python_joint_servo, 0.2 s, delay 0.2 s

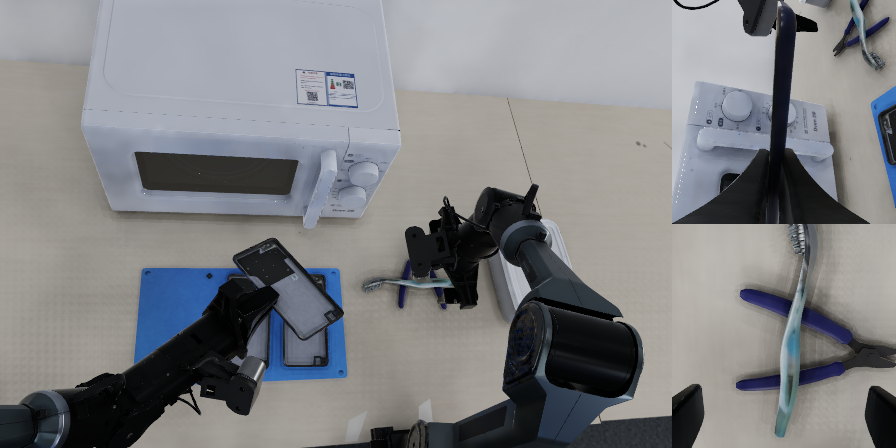R joints -15 96 -53 2 51 -109, 275 -375 88, 0 -1 -100, 100 4 0, 89. L joints -73 96 -33 -29 -47 92, 199 -77 202, 61 -76 -24, -31 5 -95, 6. Camera -5 -10 867, 41 -22 -88, -8 -98 21
right.servo_j([-0.261, 1.677, -0.928, 0.028, 0.884, -1.903])
right.gripper.move(0.089)
left.servo_j([-1.278, 1.668, -0.573, -0.508, -0.826, 1.611])
left.gripper.move(0.006)

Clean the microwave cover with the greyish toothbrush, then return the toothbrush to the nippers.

right.servo_j([-0.266, 1.678, -0.935, 0.047, 0.887, -1.909])
left.servo_j([-1.384, 1.681, -0.531, -0.687, -0.992, 1.812])
left.gripper.move(0.000)
